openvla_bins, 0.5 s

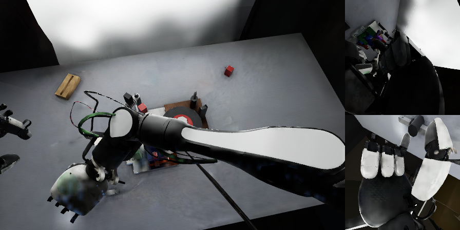R -198 170 553, 10 53 84, 70 -64 32, 36, tips 43 104 69, 46 43 75, 27 74 4, 40 74 -9, 51 73 -27. L -323 66 468, 66 41 62, 42 -89 14, 34, tips 35 -103 70, 35 -43 71, 12 -75 5, 24 -77 -10, 38 -77 -26. Camera 640, 0 -43 -90

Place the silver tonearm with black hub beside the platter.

113 134 130 128 125 116 106 128 128 128 128 128 128 128 128 128 128 128 128 128 128 128 128 128 128 128 128 128 107 128 128 128 128 128 128 128 128 128 128 128 128 128 128 128
